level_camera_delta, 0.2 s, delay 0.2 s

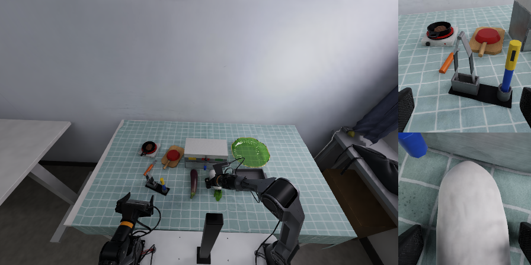R 116 846 444, -12 87 48, 97 -1 25, 90. L -245 721 293, 6 35 94, 99 7 -9, 100. Camera 865, 2 71 70, 100 -2 0

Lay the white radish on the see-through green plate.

R500500500500500501484
